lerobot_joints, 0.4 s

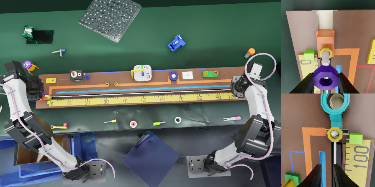R joints -23 106 73 -39 5 69, 371 -478 89, 26 -20 -95, -96 2 -27, 14. L joints 28 124 108 -71 1 -61, 379 509 108, 4 1 -100, 100 -2 4, 25. Camera 81 24 1084, 27 -1 -96, -5 -100 0
{"right_j1.pos": -22.6, "right_j2.pos": 105.9, "right_j3.pos": 73.3, "right_j4.pos": -39.1, "right_j5.pos": 4.8, "right_j6.pos": 69.1, "right_grip.pos": 15, "left_j1.pos": 28.0, "left_j2.pos": 124.2, "left_j3.pos": 107.6, "left_j4.pos": -71.2, "left_j5.pos": 0.8, "left_j6.pos": -60.7, "left_grip.pos": 28}

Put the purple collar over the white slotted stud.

{"right_j1.pos": -22.6, "right_j2.pos": 105.9, "right_j3.pos": 73.3, "right_j4.pos": -39.1, "right_j5.pos": 4.8, "right_j6.pos": 69.1, "right_grip.pos": 15, "left_j1.pos": 27.6, "left_j2.pos": 125.8, "left_j3.pos": 106.5, "left_j4.pos": -70.5, "left_j5.pos": 0.6, "left_j6.pos": -61.6, "left_grip.pos": 0}
